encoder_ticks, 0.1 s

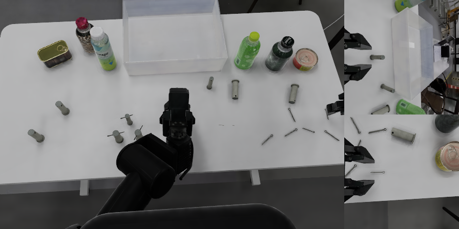R joints -47 -49 41 -57 -49 72 12, 481 -497 56, 18 0 -98, 3 -100 0, 36. L joints -5 1 -36 -98 27 37 46, 481 -4 87, 82 0 -57, -1 -100 0, 31. Camera 143 11 846, 38 0 -93, 1 -100 0
1513,1490,2517,1401,1492,2872,2182,36,1986,2059,1640,929,2352,2468,2572,31

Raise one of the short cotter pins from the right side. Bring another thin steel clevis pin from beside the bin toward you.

1514,1489,2519,1400,1492,2872,2183,37,1984,2060,1641,930,2353,2466,2571,32
